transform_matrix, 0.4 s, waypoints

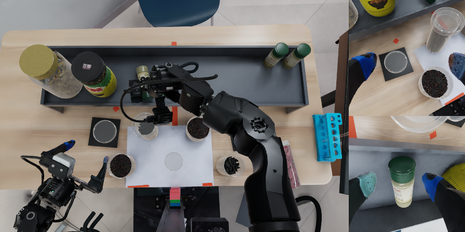R 364 69 158, 11 30 -95, -18 94 28, 61. L 200 223 204, 78 -39 -50, -45 -89 0, 94. Camera 153 -7 848, 20 0 -98, -3 -100 -1
right matrix: -0.978 -0.176 0.109 0.364 -0.136 0.944 0.300 0.069 -0.156 0.279 -0.948 0.158; gripper: 0.061
left matrix: 0.444 -0.449 0.775 0.200 -0.228 -0.894 -0.387 0.223 0.866 -0.005 -0.499 0.204; gripper: 0.094

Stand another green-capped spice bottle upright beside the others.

right matrix: -0.978 -0.175 0.111 0.365 -0.134 0.943 0.303 0.074 -0.157 0.282 -0.947 0.146; gripper: 0.062
left matrix: 0.444 -0.449 0.775 0.200 -0.227 -0.894 -0.387 0.223 0.867 -0.004 -0.499 0.204; gripper: 0.095
